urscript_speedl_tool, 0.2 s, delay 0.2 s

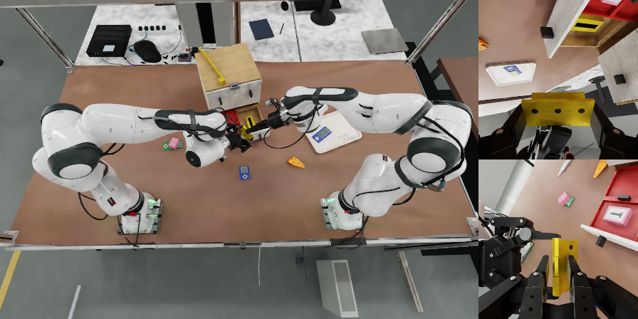R 33 918 563, -83 55 -6, 43 71 56, 26. L 18 930 555, 56 54 63, -61 -24 75, 72. Camera 1192, -2 91 41, 100 2 0

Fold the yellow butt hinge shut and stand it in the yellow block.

speedl(in_tool([-0.001, -0.002, 0.000, 0.00, 0.00, 0.00]), a=5) # right
rq_move(183) # right
speedl(in_tool([0.000, 0.000, 0.000, 0.00, 0.00, 0.00]), a=5) # left
rq_move(161) # left
